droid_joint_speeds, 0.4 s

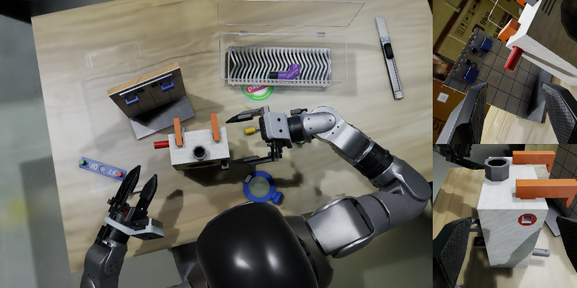R joints 5 -55 -2 -32 44 16 48, 210 -78 126, 32 91 -26, 94 -33 0, 72. L joints 13 46 3 -16 11 -43 -20, 227 102 123, 62 -79 -3, -43 -31 -85, 46. Camera 100 19 931, 15 -8 -99, -46 -89 0

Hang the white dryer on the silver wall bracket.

[0.12, -0.08, -0.24, 0.08, 0.15, -0.08, 0.22, 0.11, 0.13, 0.35, -0.04, -0.59, -0.77, 0.79, -0.28, 0.43]
